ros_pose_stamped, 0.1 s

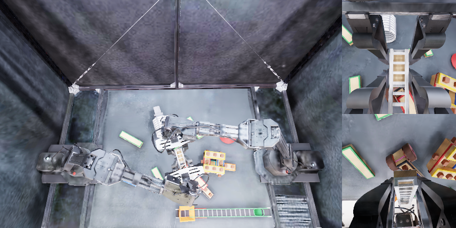R 23 -1 155, -22 -17 -96, 24 -96 11, 31. L -5 -9 148, 71 11 -69, 26 -96 11, 31. Camera -188 18 1056, 40 2 -92, 0 -100 -2
right_pose: {position: {x: 0.0231, y: -0.0011, z: 0.1546}, orientation: {x: 0.984, y: 0.115, z: -0.118, w: 0.072}}
right_gripper: {position: 0.0306}
left_pose: {position: {x: -0.0048, y: -0.0090, z: 0.1485}, orientation: {x: 0.910, y: 0.141, z: 0.391, w: 0.001}}
left_gripper: {position: 0.0308}

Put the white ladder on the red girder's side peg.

right_pose: {position: {x: 0.0231, y: -0.0012, z: 0.1547}, orientation: {x: 0.984, y: 0.115, z: -0.118, w: 0.072}}
right_gripper: {position: 0.0000}
left_pose: {position: {x: -0.0049, y: -0.0089, z: 0.1485}, orientation: {x: 0.910, y: 0.141, z: 0.391, w: 0.000}}
left_gripper: {position: 0.0561}
